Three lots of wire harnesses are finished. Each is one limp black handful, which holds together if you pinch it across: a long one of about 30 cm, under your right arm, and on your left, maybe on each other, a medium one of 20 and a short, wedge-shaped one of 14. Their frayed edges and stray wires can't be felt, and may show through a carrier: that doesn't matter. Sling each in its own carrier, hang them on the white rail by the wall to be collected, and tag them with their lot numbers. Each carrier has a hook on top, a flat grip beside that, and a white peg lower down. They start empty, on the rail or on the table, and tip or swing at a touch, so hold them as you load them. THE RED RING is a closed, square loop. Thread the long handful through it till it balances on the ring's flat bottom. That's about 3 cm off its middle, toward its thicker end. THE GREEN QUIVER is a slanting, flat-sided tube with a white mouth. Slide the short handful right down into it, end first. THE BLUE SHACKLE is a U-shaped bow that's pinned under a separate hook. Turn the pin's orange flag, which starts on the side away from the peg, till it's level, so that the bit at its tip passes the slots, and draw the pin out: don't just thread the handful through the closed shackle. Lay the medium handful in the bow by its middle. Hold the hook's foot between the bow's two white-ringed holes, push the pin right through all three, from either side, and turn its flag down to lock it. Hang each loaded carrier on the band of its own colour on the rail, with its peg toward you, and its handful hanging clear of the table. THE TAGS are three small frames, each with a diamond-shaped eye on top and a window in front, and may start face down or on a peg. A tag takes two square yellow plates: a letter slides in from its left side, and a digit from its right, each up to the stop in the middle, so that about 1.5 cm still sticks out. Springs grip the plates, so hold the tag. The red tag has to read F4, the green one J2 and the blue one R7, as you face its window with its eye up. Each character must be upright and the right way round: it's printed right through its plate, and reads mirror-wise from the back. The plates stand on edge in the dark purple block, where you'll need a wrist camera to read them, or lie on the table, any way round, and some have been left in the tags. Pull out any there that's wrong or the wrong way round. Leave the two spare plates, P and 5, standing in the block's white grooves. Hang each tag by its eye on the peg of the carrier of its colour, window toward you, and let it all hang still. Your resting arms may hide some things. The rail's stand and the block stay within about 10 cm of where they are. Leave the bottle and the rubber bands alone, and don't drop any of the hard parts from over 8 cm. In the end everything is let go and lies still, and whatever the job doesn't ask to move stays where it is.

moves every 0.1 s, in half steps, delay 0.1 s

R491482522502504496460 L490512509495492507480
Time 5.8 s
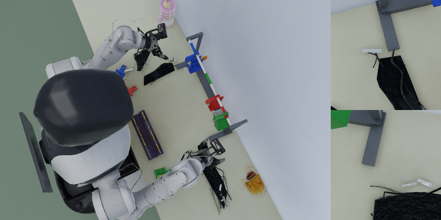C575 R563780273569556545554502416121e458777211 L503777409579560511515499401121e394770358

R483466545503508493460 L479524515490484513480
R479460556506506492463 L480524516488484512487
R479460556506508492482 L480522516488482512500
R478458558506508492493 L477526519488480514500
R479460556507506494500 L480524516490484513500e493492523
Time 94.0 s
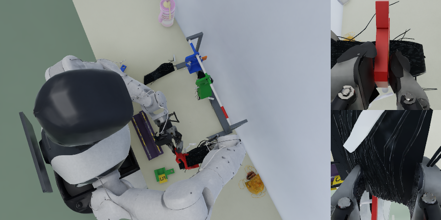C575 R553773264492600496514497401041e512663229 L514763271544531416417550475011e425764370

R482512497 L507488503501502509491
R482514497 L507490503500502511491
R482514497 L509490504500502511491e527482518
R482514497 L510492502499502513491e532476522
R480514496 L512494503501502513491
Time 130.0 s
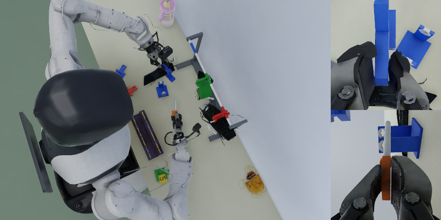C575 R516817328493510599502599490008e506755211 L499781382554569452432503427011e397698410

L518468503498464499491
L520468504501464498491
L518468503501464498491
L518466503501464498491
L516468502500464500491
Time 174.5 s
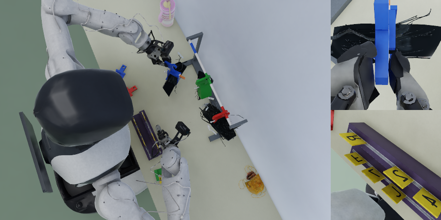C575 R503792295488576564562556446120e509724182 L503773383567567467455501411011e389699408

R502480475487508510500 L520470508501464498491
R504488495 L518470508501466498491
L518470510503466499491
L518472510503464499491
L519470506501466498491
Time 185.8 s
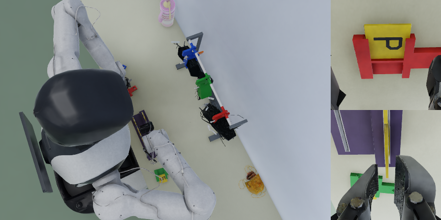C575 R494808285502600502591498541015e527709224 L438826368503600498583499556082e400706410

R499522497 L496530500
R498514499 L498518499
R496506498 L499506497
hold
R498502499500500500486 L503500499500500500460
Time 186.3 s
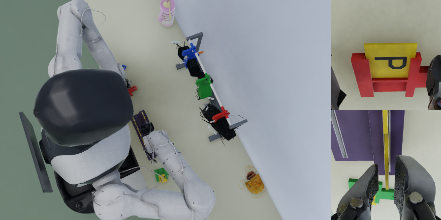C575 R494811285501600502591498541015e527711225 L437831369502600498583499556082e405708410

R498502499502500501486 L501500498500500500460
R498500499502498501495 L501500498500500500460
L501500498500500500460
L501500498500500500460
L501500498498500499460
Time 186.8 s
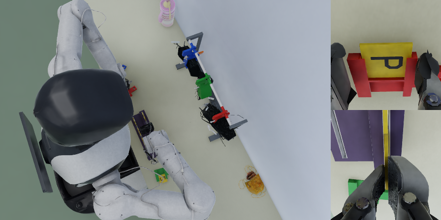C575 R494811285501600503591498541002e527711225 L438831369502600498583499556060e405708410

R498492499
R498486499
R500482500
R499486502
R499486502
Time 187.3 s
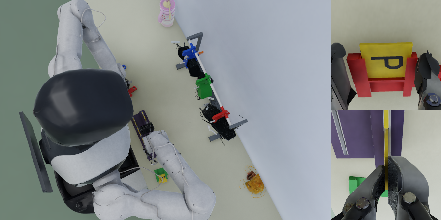C575 R493809284501600503591498541002e527710224 L438831368503600497583499556060e405708410

R502484501
R504482502
R503484503
R503490503
R501494503
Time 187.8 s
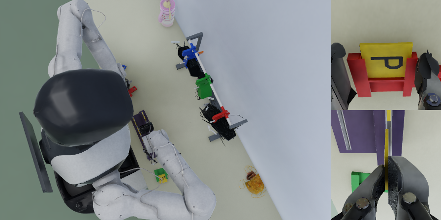C575 R493806284501600502591498541002e527708224 L438831368503600497583499556060e405708410

R502496501
R502496501
R502496501
R501496503
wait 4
R512478514507504503499 L502472501
R523456529516506509499 L504444500
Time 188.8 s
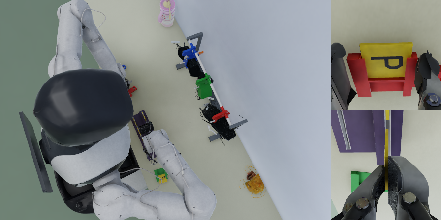C575 R494805285501600503591498541002e527708222 L438830369502600497583500556060e404708410

R532456542526508511499 L531442493502498486490
R533468546531510513499 L553452487503496473490
R530474543529512514499 L561462484502496468490
R532474542530512512499 L566466482501496466490
R522484526518508508499 L545478486501496477490
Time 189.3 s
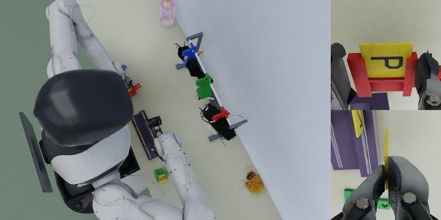C575 R500796295490596527594500534002e525706209 L448819367520598500580483557060e395704410

R520486524518508510499 L543480485500496478490
R520480536525508513499 L559474483502496470490
R520488524518508508499 L543480485500500478490
R519488523518506510499 L539482484500500478490e504512500
R522480535525508513499 L557476483502496468490
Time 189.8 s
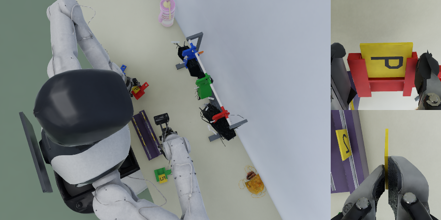C575 R505791301484588545596502529002e522708201 L460813365542591503573465559060e396705410

R522486524518508510499 L540482482500498478490
R519488523518506510499 L540482482500498480490
R522480535525508513499 L558474485502496470490
R520488524516508509499 L543482485500498478490
R520488524516508509499 L540484486500498478490
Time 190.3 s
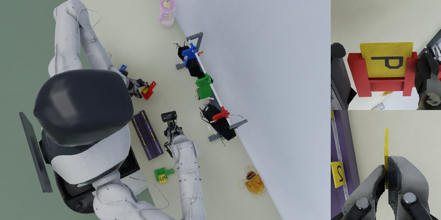C575 R510786309479575562597506524002e521710197 L473807362562578506560448561060e402709410

R522480535525508513499 L557476487502496468490
R520488524518506510499 L542484487500498478490
R519490523518506510499 L540486486501498481490e518530494
R522480535525508513499 L557474487502496470490e523540492
R520488524516508509499 L540482486500496478490
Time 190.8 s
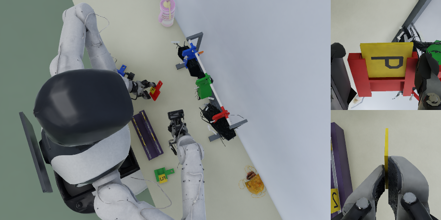C575 R515781316477560577597511521002e520714196 L486801360578562509545434561060e409714409

R518488525518508510499 L540486488502496479490
R520480536525508513499 L557476487502496470490
R518492525518506510499 L543484485500498478490e501542487
R515492521516504509499 L539486490501498481490e488546486
R517486527520506510499 L541484495500494478490
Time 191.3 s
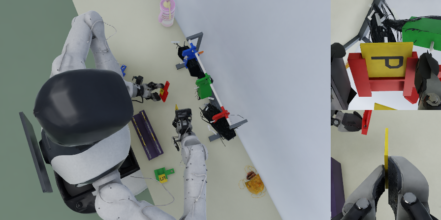C575 R520777323477543587597517517002e520718198 L497796357590543511528425560060e414723407

R517488527518506510499 L543484490498496478490
R507496514508504506499 L523492492499498487490e492532488
R501504513 L519492495500498489490e481532488
R499506517503500503499 L520492498500496489490
R499506517 L521492496500498489490
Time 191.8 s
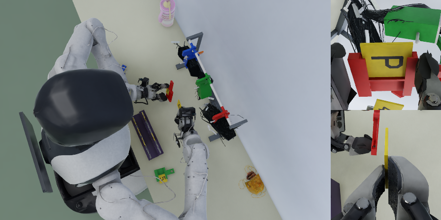C575 R522776328478533592597520516002e521721200 L505793355595529514515421560060e414732404

R499508513 L517492496499498491490e488526488
R497504512502502501499 L515492495499498491490e478530486
R500504511 L512496496499496493490
R498506510 L512496496500498496490
R500504511502500501499 L512494496499498493490
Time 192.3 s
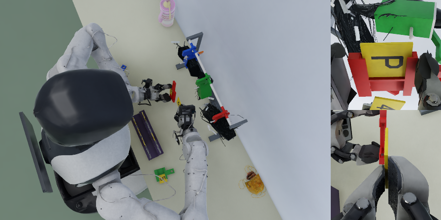C575 R522776331478531593597521516002e522722203 L509791354596522515509420560060e412737401

R499504508 L512494498499498493490e478524486
R500504504 L505498498e474520489
hold
hold
hold
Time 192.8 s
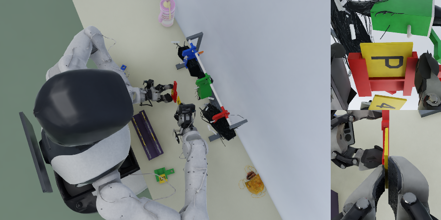C575 R522777332478530593596521516002e522723205 L511790354597519516506420560060e410740399

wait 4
R496504505
R492506510498500499499
R492506508
R496504505
R497504503
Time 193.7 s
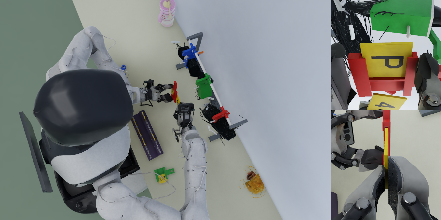C575 R521778334478531593597521516002e522723206 L511790354597519516505420560060e410740399

R498504504
R498504504
R498504504
R497506507
R496510509
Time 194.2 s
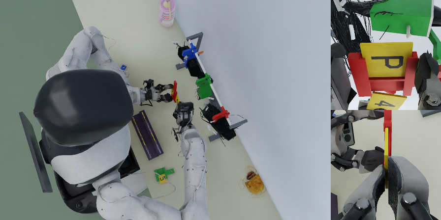C575 R521779335478531593597521516002e522724207 L511790354597519516505420560060e410740399

R496510505496500500499
R498510499492500499499
R499502502488498497499
R498500504484496498499
R500498504483496495499
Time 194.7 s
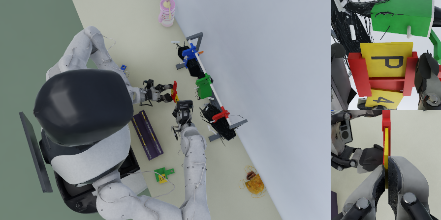C575 R520780336478537590597521515002e523723209 L511791354597519516506420560060e410740399

R500498504484496496499
R500500506484496498499
R499500508484496498499
R498500510484496496499
R499500508484496496499
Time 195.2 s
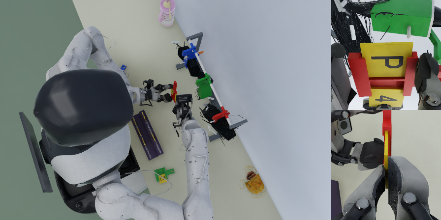C575 R520780338476550583597521516002e525718214 L511791354597519516506420560060e410740399

R500500504490496498499
hold
hold
hold
hold
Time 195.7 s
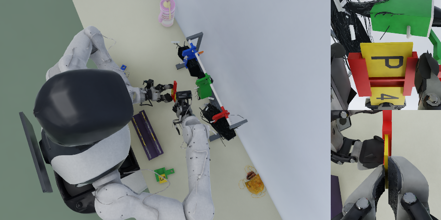C575 R520779339475555580597521516002e526717217 L511790354597519516505420560060e410740399

R497506507498500499499
R495510513496500498499
R495508513
R495508511
R495508511
R494508508
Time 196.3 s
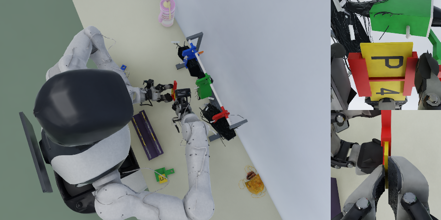C575 R519781342475557579597520516002e526717220 L511790354597519516505420560060e410740399

R494508508
R494508510
R494508510 L502498496
R495506507 L502496494
R495504502 L502494490
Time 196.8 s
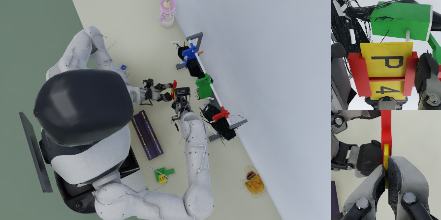C575 R519782344476557579597520516002e526718222 L510791356596520517505420560060e410740399

R495502502 L502492490
R495502502 L502492490
R496502500 L502492490
R496502500 L502492490
R497502501 L502492490
R497502501 L502492490
R496502500 L502492490
R496502500 L502492490
R496502500 L502492490
R496502500 L502492490
R496502500 L502492490
R496500498500500500515 L502492490
R498498495500500500515 L502492490
R499496493500500500511 L503496493
R503496493 L502496494e478514491
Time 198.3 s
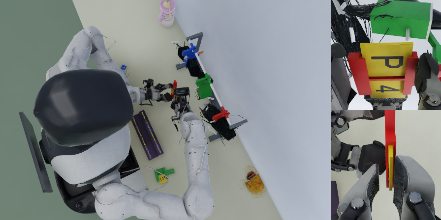C575 R518782343475557579597520516014e526717221 L511791355597519517505420560060e409740400

R508488480 Le472516490
R511478468
R510474470496502500514 L491510522501514503490
R506472481492502499514 L487510536503530503490
R498472495488504497509 L489506537545526506490e457462519
